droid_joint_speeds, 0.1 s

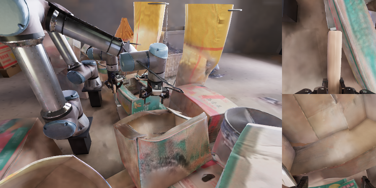R joints -81 -88 -120 -61 101 -75, 448 -260 361, 1 20 -98, -100 9 1, 88. L joints -110 -70 -146 -54 91 68, 212 36 272, 0 0 -100, 100 5 0, 21. Camera 328 -871 803, 7 85 -53, 100 -9 0

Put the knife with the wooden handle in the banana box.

[0.00, 0.00, 0.00, 0.00, 0.00, 0.00, 0.00, 0.99, -0.15, 0.15, 0.00, 0.00, 0.86, 0.88]
